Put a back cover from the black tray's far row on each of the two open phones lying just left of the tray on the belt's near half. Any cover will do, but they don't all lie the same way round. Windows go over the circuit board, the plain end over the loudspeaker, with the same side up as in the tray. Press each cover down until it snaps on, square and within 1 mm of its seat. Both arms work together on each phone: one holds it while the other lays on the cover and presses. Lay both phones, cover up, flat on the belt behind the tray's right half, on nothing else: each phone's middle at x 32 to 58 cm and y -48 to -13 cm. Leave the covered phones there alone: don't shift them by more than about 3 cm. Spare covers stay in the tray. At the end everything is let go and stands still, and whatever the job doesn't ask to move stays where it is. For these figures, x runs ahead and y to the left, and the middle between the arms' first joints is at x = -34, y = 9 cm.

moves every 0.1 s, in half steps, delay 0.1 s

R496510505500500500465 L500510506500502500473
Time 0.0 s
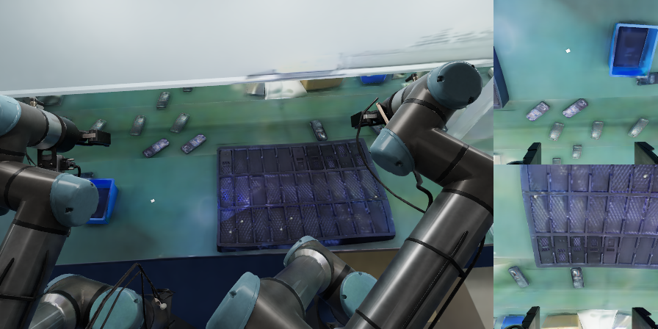C556 R581652382498586550400502492088 L400653368498587549400500496088

R492520512500500500465 L498520512500504500473
R488528517498500499465 L499530516500508500473
R485536521 L498538520500508500490
R483538522497500501479 L497542522500510500481
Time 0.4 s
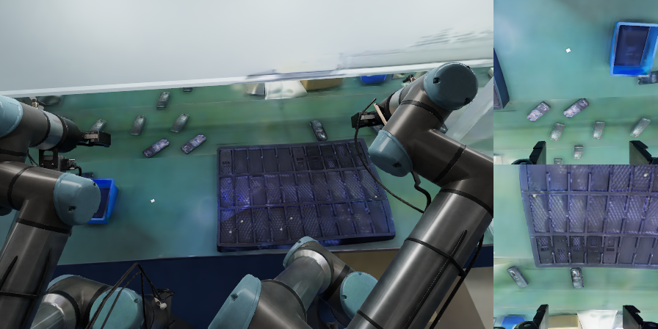C556 R580654384498587550400502492058 L400656369499587549400500498065

R483540522497500501494 L497544522500510500500
R482540524 L497544524500510500500
R482540524 L497544524500510500500
R482540524 L499544525500510500500
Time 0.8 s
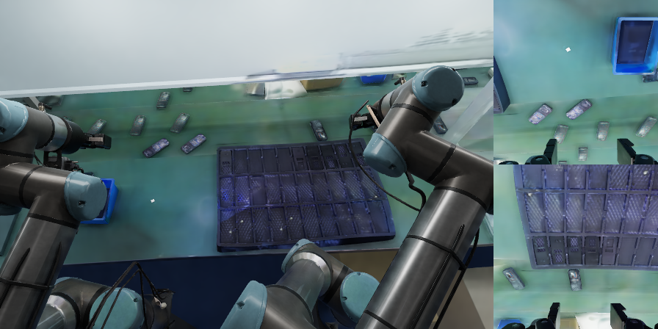C556 R578658386498587549400502492052 L399660372501587550400500501061

R482542524 L499544525500510500500
R482542524 L499544525500510500500
R484542524 L497544524500510500500
R484542524 L497544524500510500500
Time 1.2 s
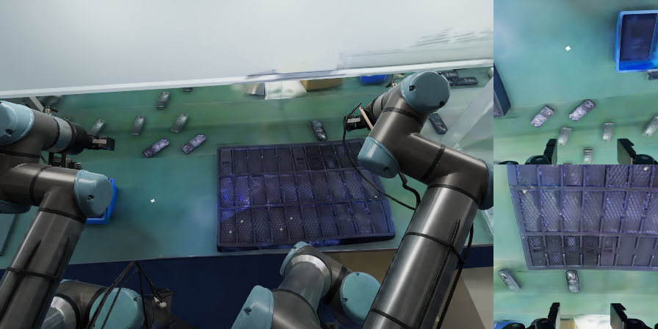C556 R576662389498587549400502492052 L399665375503587550400500506061

R482542524 L497544524500510500500
R482540524498500499500 L497544522500510500500
R482540524 L497544522500510500500
R482542524 L497544522500508500500
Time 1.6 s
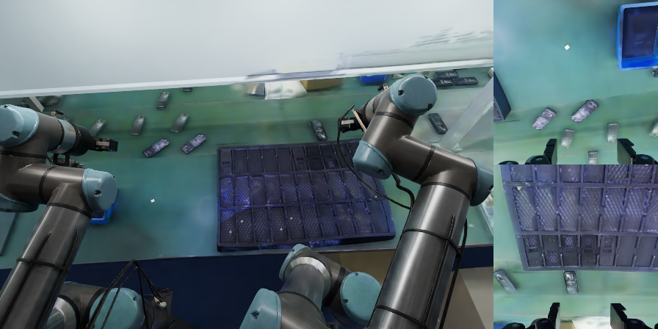C556 R574667392498587549400502492052 L399671378505587549400500510061

R482542524 L497544524500508500500
R482542524497500501500 L497544524500508500500
R482542524 L499544525500510500500
R482540524 L499544525500510500500
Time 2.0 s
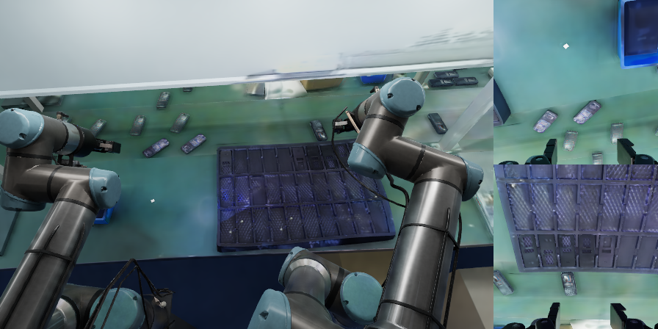C556 R572673395498587548400502492052 L399676381507587549401500514061

R482540524 L499544525500510500500
R482540524 L497544524500510500500
R483540522498500499500 L497544524500510500500
R483542522 L497544524500510500500
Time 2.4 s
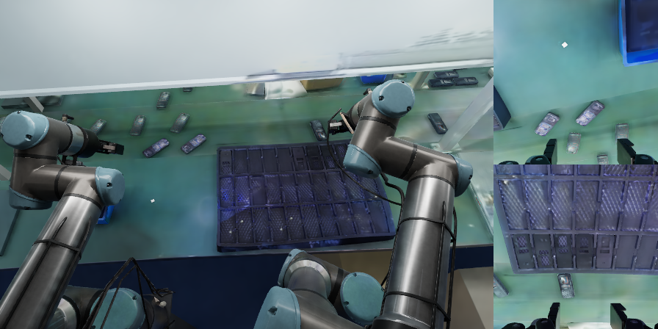C556 R570677398497588548400501492052 L399682384509587549402500518061

R483542522 L497544524500510500500
R482542524497500501500 L497542524500510500500
R482542524 L497542524500510500500
R482542524 L499542525500510500500
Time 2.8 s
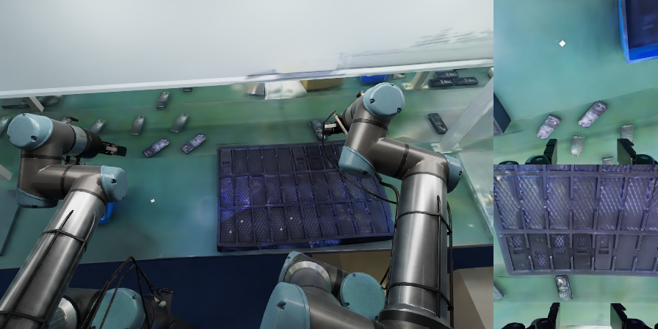C556 R568682400497588547400501492052 L398687387512587549403500522061

R482540524 L498542527500510500500
R482540524498500499500 L498542527500510500500
R482542524 L498542527500510500500
R483542522 L496542526500510500500
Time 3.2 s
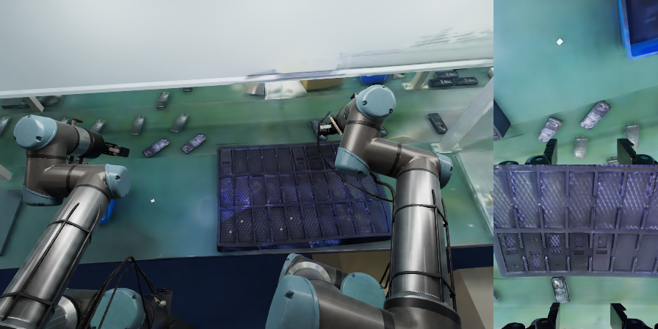C556 R566687403497588547400501492052 L398691390514587548404500526061

R483542522 L496542526500510500500
R483542522497500501500 L496542526500510500500
R482540524 L498542527500510500500
R482540524 L497542529500510500500
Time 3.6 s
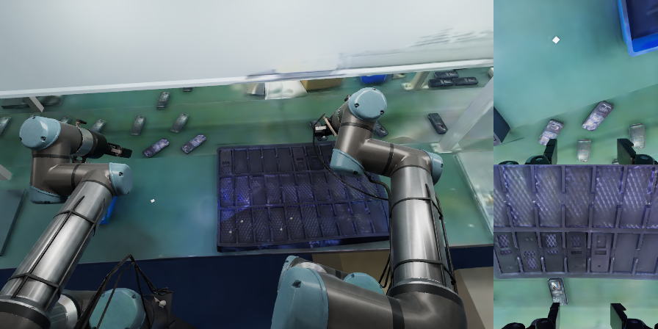C556 R564692406497589546400501492052 L398696393516587547405500531061

R482542524 L497542529500510500500
R482542524 L497542529500508500500
R482542524498500499500 L496542528500508500500
R482542524 L496540528500510500500
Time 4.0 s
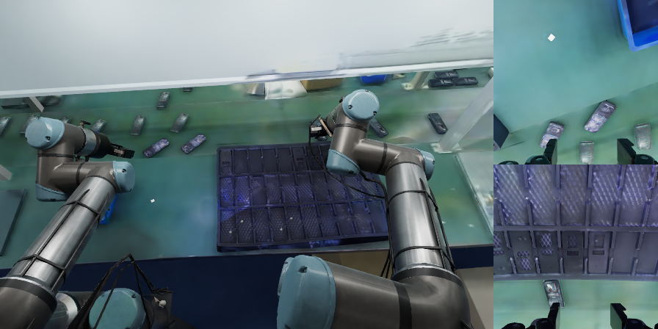C556 R562696409497589546400500492052 L398701397517587547406500534061

R483540522 L496540528500510500500
R483540522 L497540530500510500500
R483540522497500501500 L497538530500510500500
R483542522 L496536532500510500500
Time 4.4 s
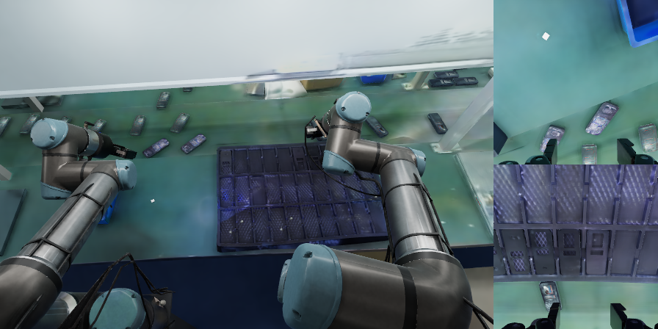C556 R560700411497589545400501492052 L398706399519587546407500538061

R482542524 L496536532500510500500
R482542524 L496536532500510500500
R482542524498500499500 L496536532500510500500
R482542524 L496536532500510500500
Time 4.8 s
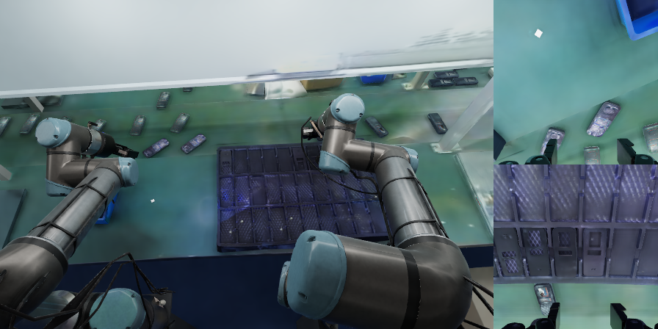C556 R558705414496589545400500492052 L397710403521587545409501542061

R482542524 L498536535500510500500
R483540522498500499500 L498536535500510500500
R483540522 L498536535502510501500
R483538520 L496536534502510501500
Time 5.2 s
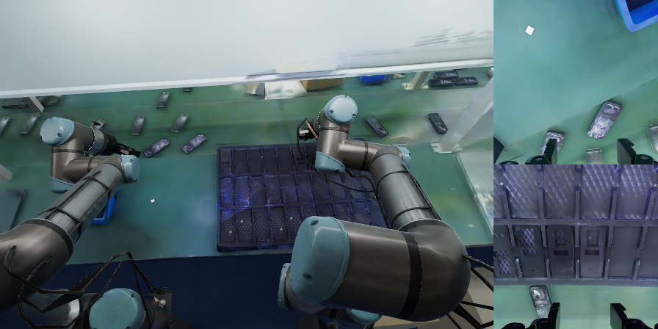C556 R556711418497590544400500492052 L397715407523587544411501546061

R483536520 L496536534502508501500
R486530517497502501500 L496536534500508500500
R490522513 L496534534500508500500
R493516510 L496534534500510500500
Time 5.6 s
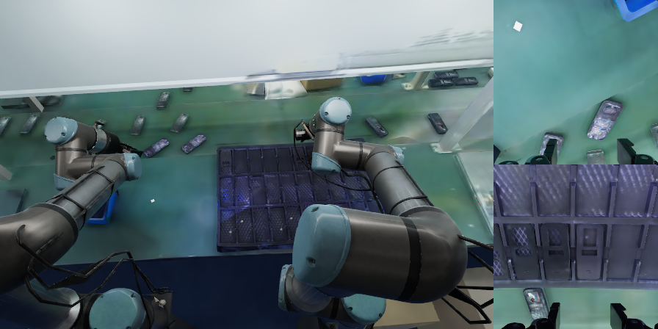C556 R554715420497590543400500492052 L397720411525587543413500549061

R495512509 L496534534500510500500
R495512509 L497534537500510500500
R496510507 L497534537500510500500
R496510507 L497534537500510500500
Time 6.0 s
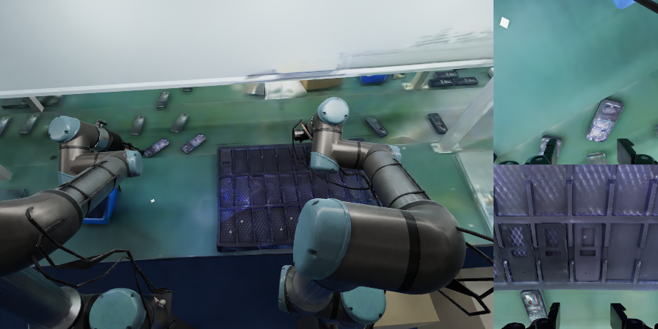C556 R553716420497590543400500493052 L397724415526587542415500552061

R496510507 L495534536500510500500
R496510507 L495534536502510501500
R496510507 L495534536502510501500
R496510507 L495534536502510501500
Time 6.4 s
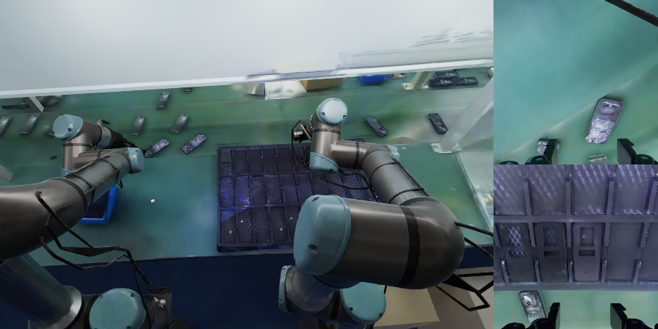C556 R553718421497590543400500493052 L396728419528587541417500556061

R496510507 L497534537500510500500
R496510507 L497534537500510500500
R496510507 L497534537500510500500
R496510507 L496534534500510500500
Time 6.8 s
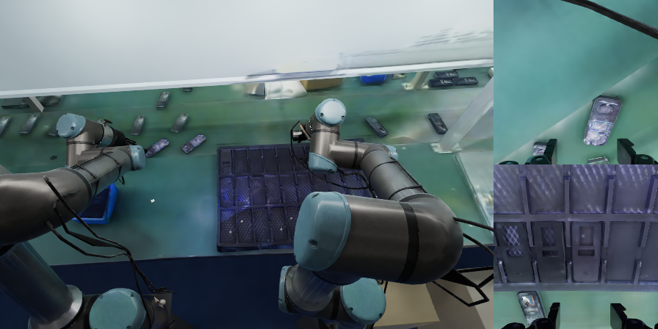C556 R552719422497590543400500493052 L396732423530587540420500560061

R496510507 L496534534500510500500
R496508507 L495534536500510500500
R496508507 L495534536500510500500
R496508507 L496534534500508500500
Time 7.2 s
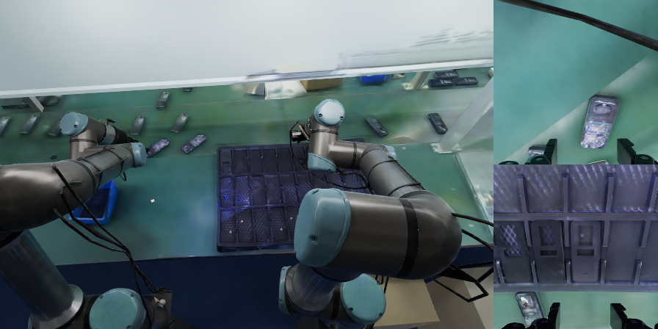C556 R552720423497590543400500493052 L396736427532587538422500563061

R496508507 L496532532500508500500
R496508507 L497530530500508500500
R496508507 L497526529500508500500
R496506505 L497520522
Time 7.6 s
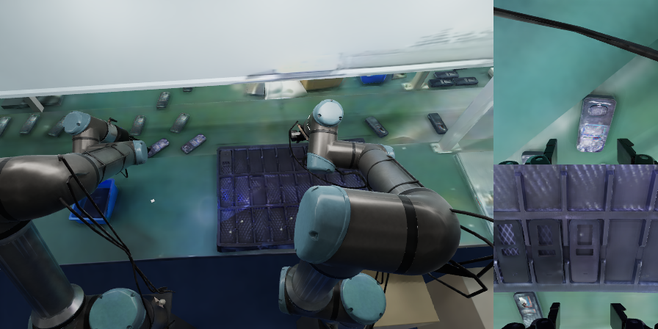C556 R551721423497590543400500493052 L395740431533587537424500565061

R497504503 L497516518
L498514514
L498512512500502500500
L498510512
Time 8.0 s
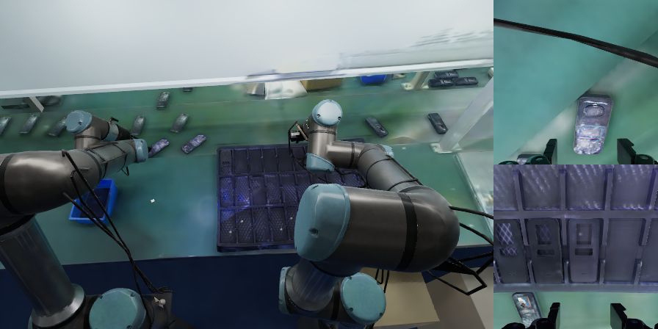C556 R551721424497590543400500493052 L395742433533587537426500567061

L496510511502502501500
L496510511
L497508510502504501500
L497508510
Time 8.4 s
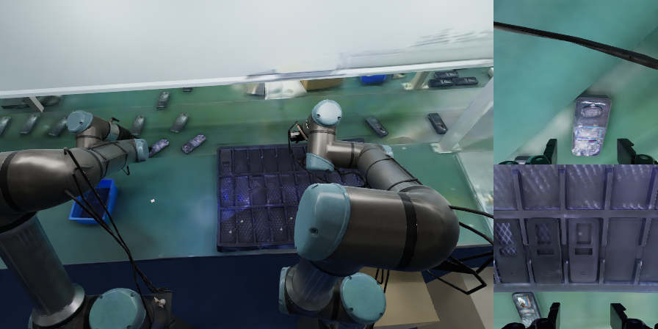C556 R551721424497590543400500493052 L395743434534587537426500568061

L497508510
L497508510
L499510510501502498500
L499510510
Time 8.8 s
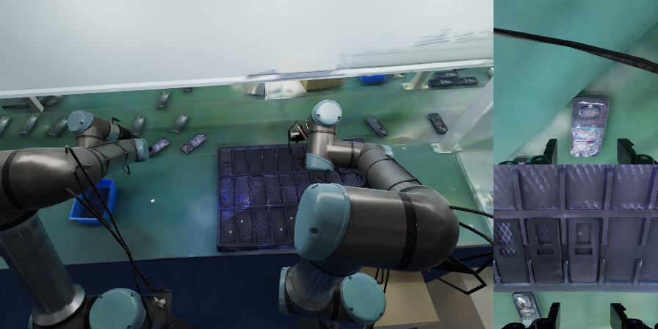C556 R551721424497590543400500493052 L395744435534587536427500569061

L499510510500502500500
L497508510
L497506510
L498506508500502500500
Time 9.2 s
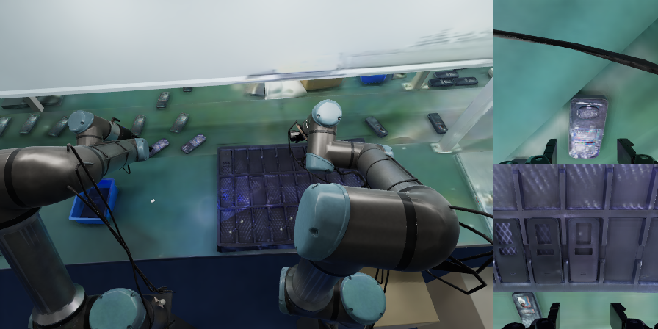C556 R551721424497590543400500493052 L395745436535587536428500569061

L498506508
L498506508
L498506508
L498506506500502500500
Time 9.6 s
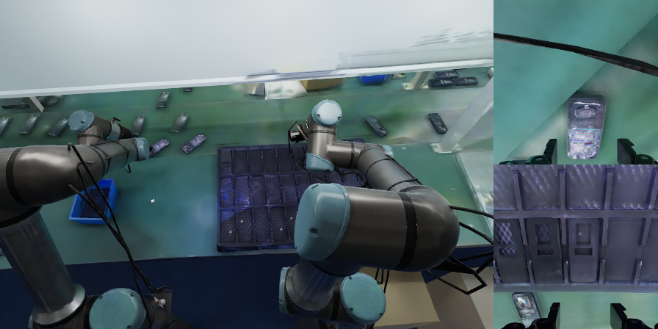C556 R551722424497590543400500493052 L395746437535587536428500570061

L498506506
L498506506
L498506508
L498506508500502500500
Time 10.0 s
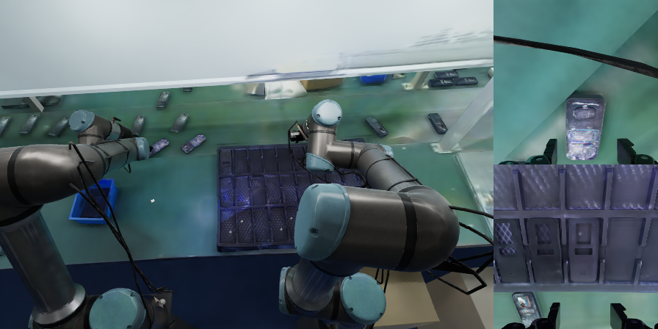C556 R551721424497590543400500493052 L395747438535587536429500570061

L498506508
L498506508
L498506506
L498506506
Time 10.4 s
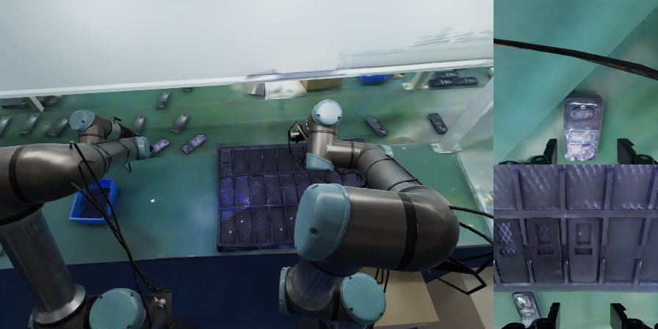C556 R551721424497590543400500493052 L395747438535587536429500571061

L499504504
L499502504
hold
hold
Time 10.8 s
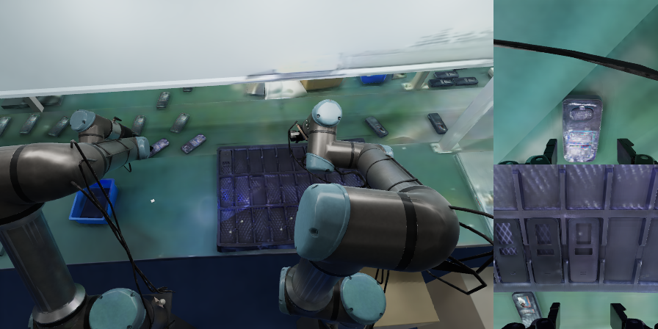C556 R551721424497590543400500493052 L395748439535587535429500571061

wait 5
R501512498494498500500 L504512499500502500500
R501524498490498499500 L507524498500504500500
R499536496487498500500 L511534499
R499542497485498500500 L513540498500506500500
R499546496485500500500 L513542498
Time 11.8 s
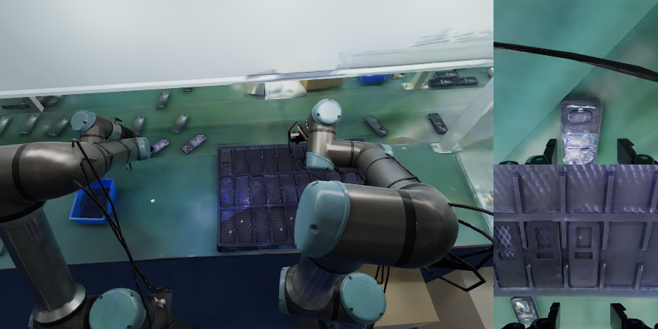C556 R551724423496592540400500492052 L395750439536586535430500571061

R497548495483500501500 L511540497
R497550495483500501500 L507538498
R497550495483498501500 L505534497
R497550495483498501500 L504530499
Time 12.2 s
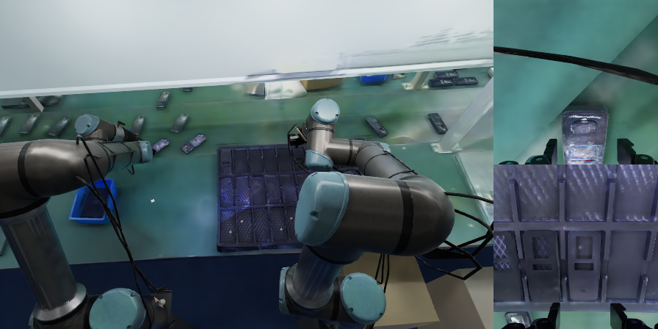C556 R551730423496594533400499492052 L396755439536586535431500573061

R497550495483498501500 L503526499
R497546495481498500500 L503518499
R497540495479498500500 L503512499
R499532497481498500500 L503506497498500499460
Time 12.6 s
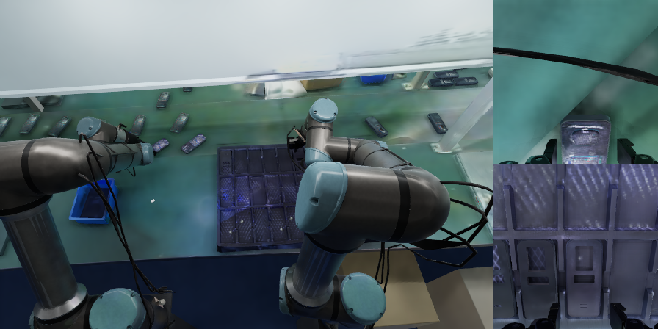C556 R551736422496596526400498491052 L396758439536586535431500573061

R499524497484498499500 L503504497498500499460
R498520499485500500500 L503502497498500499460
R498516499487500500500 L503502499
R498514499489500501500 L503496499500500500460
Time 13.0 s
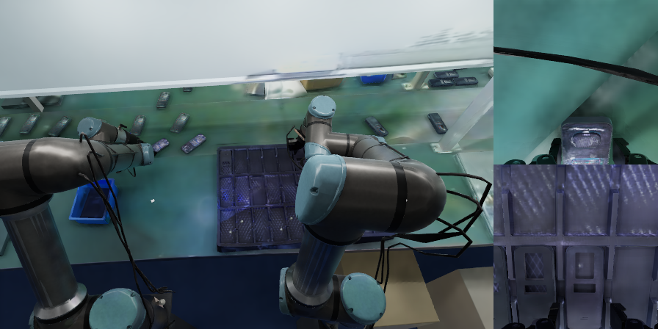C556 R551738422496598520400497491052 L396758439536587534431500573049

R499514497489500501500 L503488499500500500460
R499512497492500500500 L500480500500500500460
R498512499492500500500 L500474500500500500460
R498510499494500500500 L499470502
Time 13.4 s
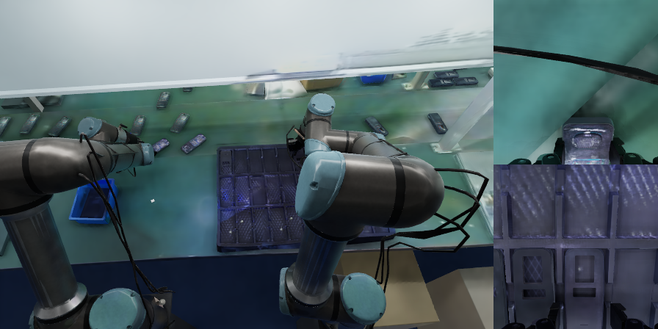C556 R551740421495599515400497491052 L397757439537587534431501573046

R498508499 L499470504
R498508499496500501500 L499470504
R498506499 L498472506
R498506499496498501500 L499472504
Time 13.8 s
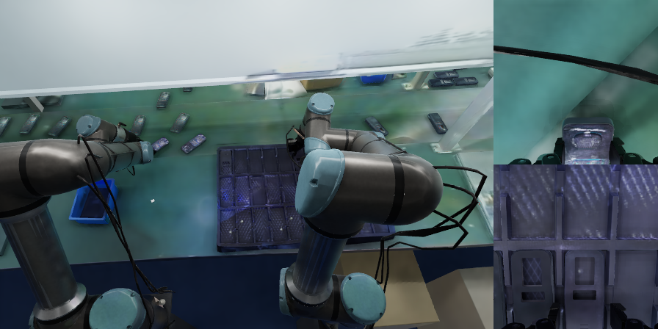C556 R551741421495599513400496491052 L397755438537587533431501573046

R498506499 L499474504
R498506499 L499476504
R498508499494500500500 L499480504
R500508500494500500500 L498484506
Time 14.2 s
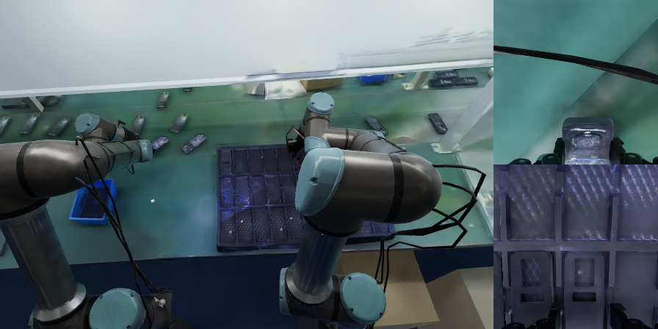C556 R550742421495599512400496491052 L397753438537587533431501573046

R500508500494500500500 L498488506
R500508500494500500500 L498490506
R498508499494500500500 L498490506
R498508499494500500500 L499490504
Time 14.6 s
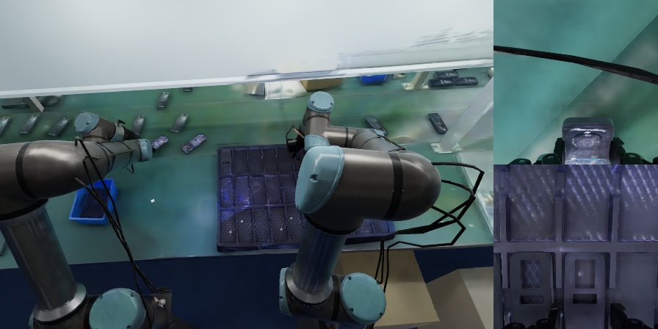C556 R551743421495599509401496491052 L397752438537587533431501573046

R498508499494500500500 L499492504
R498508499494500500500 L499494504
R498508499494500500500 L497496501
R498508499
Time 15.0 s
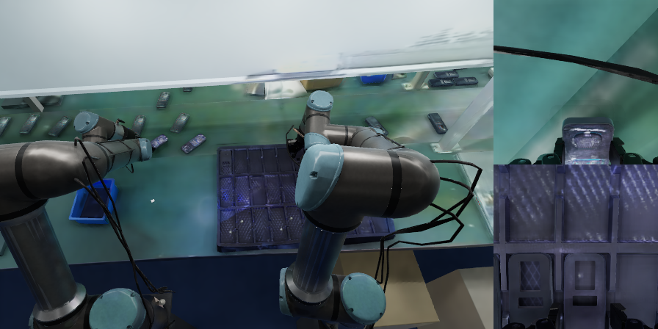C556 R551743421495600507401495491052 L397751439537587534431501573046

R498508499
R498508499494500500500
R498508499494500500500
R498508499494498500500
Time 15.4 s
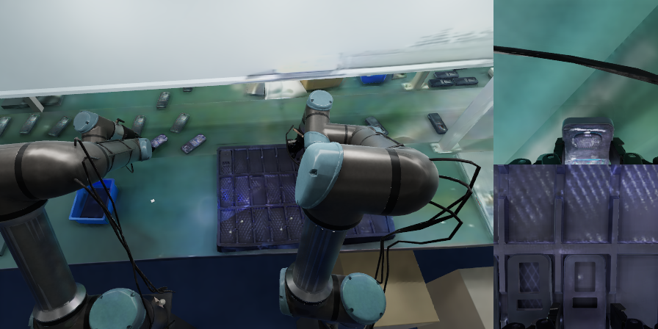C556 R550744421495600505401495491052 L396751439537587534431500573046

R498508499494498500500
R498508499494498500500
R498506499
R500506500
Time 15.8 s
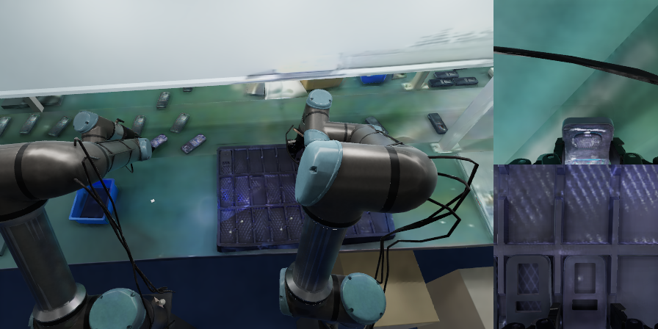C556 R550745421495600502401495491052 L396751439537587534431500573046

R500504500
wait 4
R498506499 L514502502500502500490
R498512499 L525502506500506500490
R498516499 L535502509500508500490
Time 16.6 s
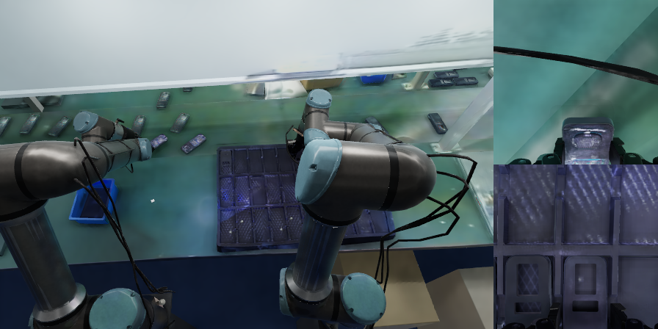C556 R550746421495600501401495490052 L397751439537587534431500573046

R498520499 L543502511500510500490
R496522499498502499500 L546500514500510500490
R496520499 L547500517502510501490
R496516499 L550500515502510501490
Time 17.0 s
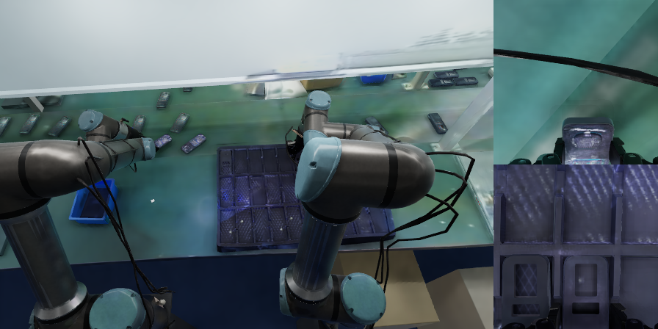C556 R550748421495600501401495490052 L401751440538587533434501575046

R498512499 L550500515502512501490
R498508499 L550498515500512500490
R501508498 L547498517500512500490
R501506498500500500460 L548498515500512500490
